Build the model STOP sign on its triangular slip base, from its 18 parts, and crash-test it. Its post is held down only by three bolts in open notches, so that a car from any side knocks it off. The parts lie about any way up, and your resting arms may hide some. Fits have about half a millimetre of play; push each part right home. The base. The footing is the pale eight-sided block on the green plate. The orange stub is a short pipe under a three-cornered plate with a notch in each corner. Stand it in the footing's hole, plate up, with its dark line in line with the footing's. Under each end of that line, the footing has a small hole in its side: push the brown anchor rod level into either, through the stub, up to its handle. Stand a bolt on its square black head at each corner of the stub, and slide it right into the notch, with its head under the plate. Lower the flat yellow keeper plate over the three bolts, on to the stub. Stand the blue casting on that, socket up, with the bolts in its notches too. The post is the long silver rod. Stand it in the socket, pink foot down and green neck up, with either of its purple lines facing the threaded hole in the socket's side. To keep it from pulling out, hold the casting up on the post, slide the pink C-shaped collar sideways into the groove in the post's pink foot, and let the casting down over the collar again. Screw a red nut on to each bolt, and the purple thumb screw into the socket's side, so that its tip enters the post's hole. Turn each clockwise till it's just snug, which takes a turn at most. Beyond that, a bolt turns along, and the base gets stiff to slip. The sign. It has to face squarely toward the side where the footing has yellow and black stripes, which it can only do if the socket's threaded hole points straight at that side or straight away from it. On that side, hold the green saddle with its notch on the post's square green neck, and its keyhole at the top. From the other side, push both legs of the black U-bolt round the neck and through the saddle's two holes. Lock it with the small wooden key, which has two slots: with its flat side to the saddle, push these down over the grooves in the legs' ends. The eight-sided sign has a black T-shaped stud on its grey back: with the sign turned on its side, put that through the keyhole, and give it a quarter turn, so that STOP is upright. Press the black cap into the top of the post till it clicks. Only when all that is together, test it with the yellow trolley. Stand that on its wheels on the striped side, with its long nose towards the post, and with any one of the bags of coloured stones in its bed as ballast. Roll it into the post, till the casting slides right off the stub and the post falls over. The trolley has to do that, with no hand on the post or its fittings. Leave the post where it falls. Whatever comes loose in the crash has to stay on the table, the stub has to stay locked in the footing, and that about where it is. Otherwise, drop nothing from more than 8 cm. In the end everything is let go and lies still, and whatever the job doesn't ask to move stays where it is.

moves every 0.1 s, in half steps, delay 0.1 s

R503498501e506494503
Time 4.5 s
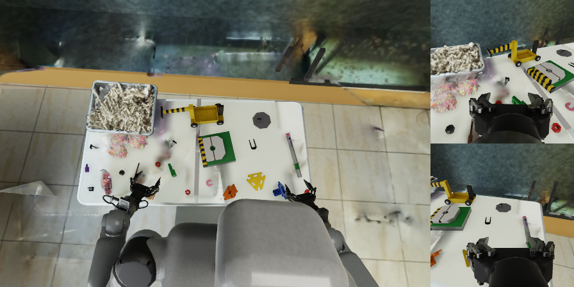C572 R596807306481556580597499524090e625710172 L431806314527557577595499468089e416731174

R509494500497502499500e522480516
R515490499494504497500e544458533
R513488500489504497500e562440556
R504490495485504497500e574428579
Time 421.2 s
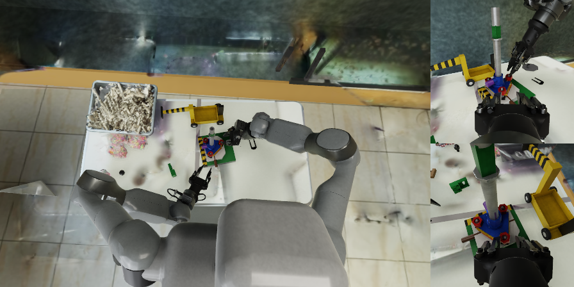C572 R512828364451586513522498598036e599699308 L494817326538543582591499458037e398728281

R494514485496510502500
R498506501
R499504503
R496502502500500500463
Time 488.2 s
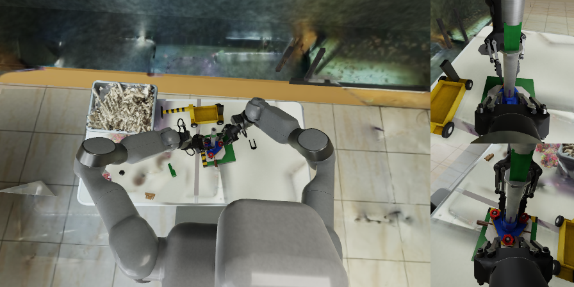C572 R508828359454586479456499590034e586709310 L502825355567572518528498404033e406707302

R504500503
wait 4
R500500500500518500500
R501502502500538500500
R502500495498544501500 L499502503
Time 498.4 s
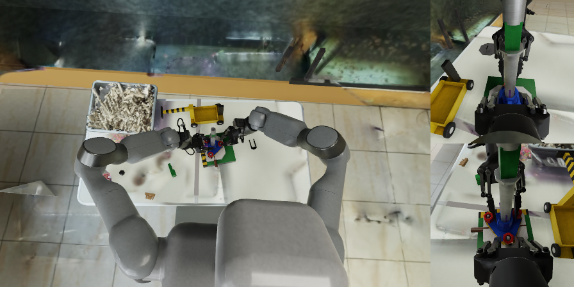C572 R510828360450586493484499599033e592701311 L501825356568571519528499404048e406707301

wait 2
L477474494
L452450486
L436432486500498500500
L440430479
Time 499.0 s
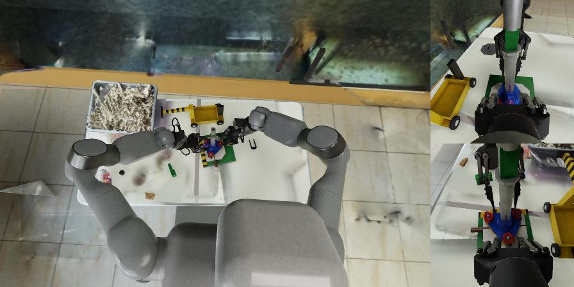C572 R510828360450586493484499599033e592701311 L495819355567571519528499404048e400703298

L462454475495484503495
L484482474490470507495
L516506460487460509489
L525516465486452512491
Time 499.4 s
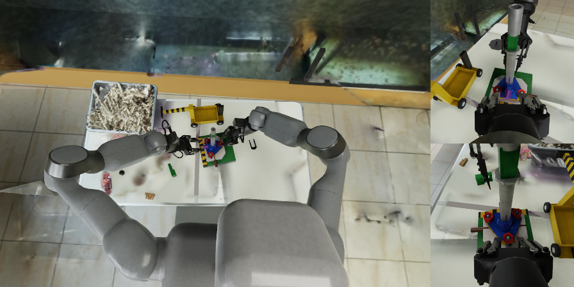C572 R510828360450586493484499599033e592701311 L486813351560576526544496410044e392697291

L532526452484450513486
L532526457484450513490
L532526457484450513486
L532526461484450513491
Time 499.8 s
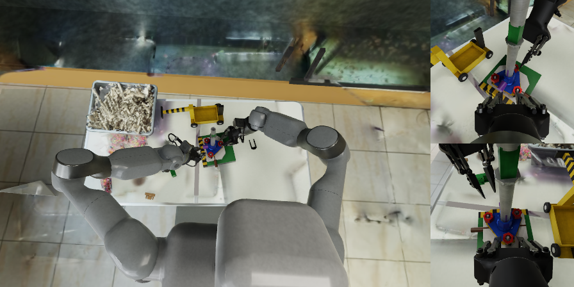C572 R510828360450586493484499599033e592701311 L489819344538585537576494435029e394704292

L531526459484450513486
L529526465486450512490
L525528474488460508490
L519532485490470507495e546552510
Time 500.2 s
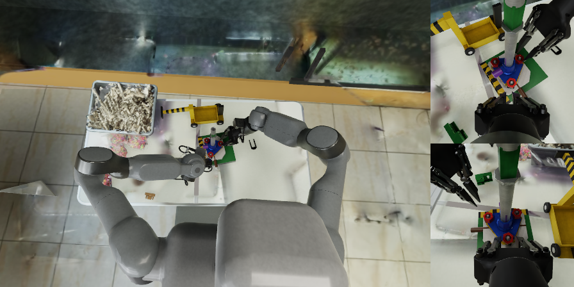C572 R510828360450586493484499599033e592701311 L494825337516591538594497467014e404715297

L508538503497480506500e536542504
L510544511498490501500
L501544515
L498540519
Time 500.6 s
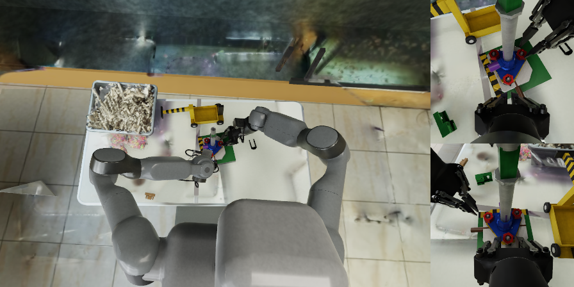C572 R510828360450586493484499599033e592701311 L496832337509593536598499479011e411722298

L500530513
L500524509
L501514506
L500508504
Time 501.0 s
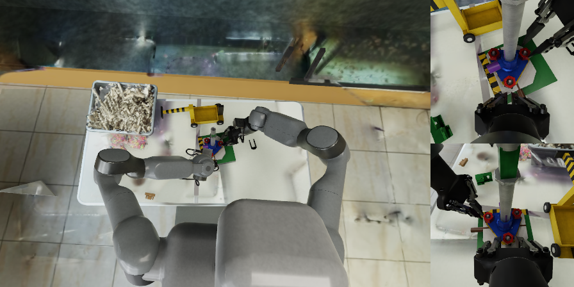C572 R510828360450586493484499599033e592701311 L496838339509593536598499479011e413724299

L501504502
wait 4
L502500504
L502500508
L503500510
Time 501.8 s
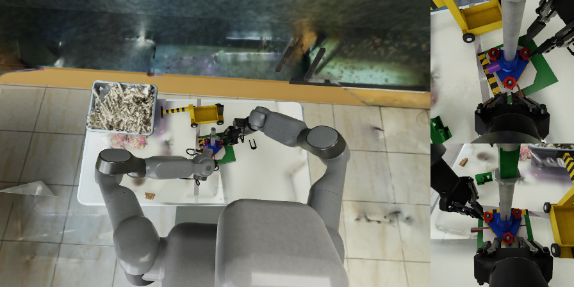C572 R510828360450586493484499599033e592701311 L496839340509593536598499479011e414725299

L503498510
L503496510
L503496510
L503498510
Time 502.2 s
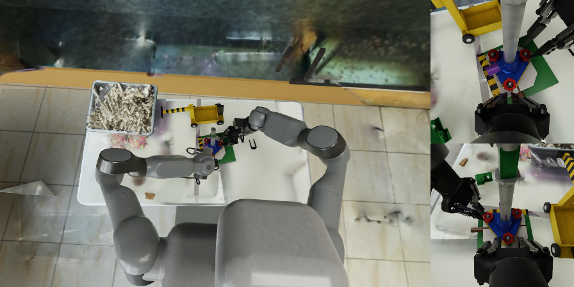C572 R510828360450586493484499599033e592701311 L496839341508593536598499479011e415725299

L502498508
L503496510
L503496510
L504494512
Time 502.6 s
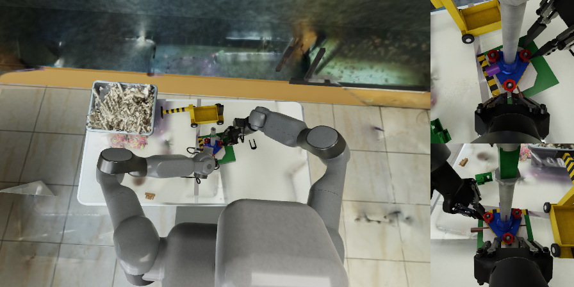C572 R510828360450586493484499599033e592701311 L497839341508593535598499479011e415725299

L503494514
L503494514
L503494514
L503494514
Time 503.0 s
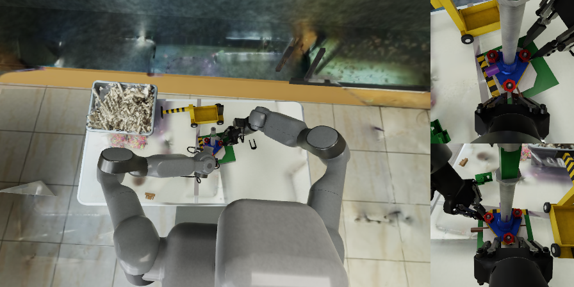C572 R510828360450586493484499599033e592701311 L497840341508593535598499479011e416725300

L502492512
L502492512
L502492512
L502492512
L501494511
L500494509
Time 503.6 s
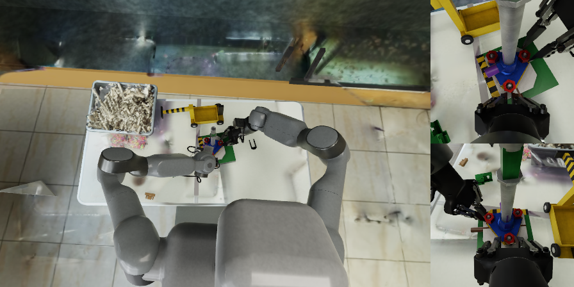C572 R510828360450586493484499599033e592700311 L497839342508593535598499479010e416725300

L500496509
R497486499499498503509 L500496509
R495470498499496507509 L500496509
R483470498497490520511 L500496509
R473478496492486529506 L500496509
R478496496491488527507 L500496509
